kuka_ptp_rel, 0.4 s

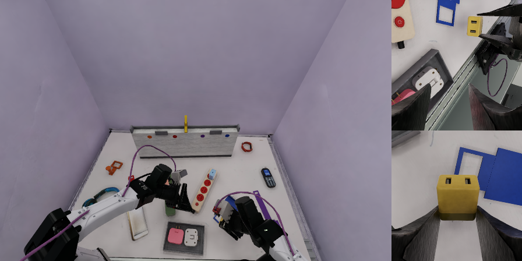R joints 29 48 27 -38 -14 -30, 164 -189 71, 34 46 -82, 86 -50 8, 40. L joints -38 87 55 -17 37 -32, 208 -5 143, 4 -80 -60, -36 -57 74, 45. Camera -46 -24 880, 69 -1 -72, 1 -100 3

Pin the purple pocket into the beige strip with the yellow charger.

R: PTP_REL {A1 6.19, A2 5.46, A3 -1.21, A4 15.07, A5 -0.16, A6 7.60}
R: GRIP(0.0)
L: PTP_REL {A1 -1.70, A2 1.90, A3 0.79, A4 1.29, A5 -1.65, A6 -0.76}
L: GRIP(45.0)
